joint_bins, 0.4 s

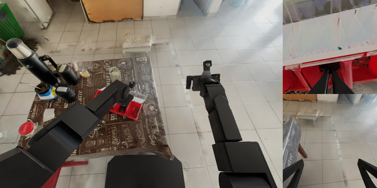R joints -7 8 1 -85 -1 -1 35, 612 -267 188, 83 -8 -55, -2 -99 13, 99. L joints 26 -11 -42 58 25 -4 -74, 531 124 47, -1 0 -100, -53 -85 0, 6. Torso joints 0. Base. Camera 219 25 704, 50 0 -87, 0 -100 0

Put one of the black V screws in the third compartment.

128 128 128 128 128 128 128 252 128 128 128 128 128 128 128 54 128 128 128 128
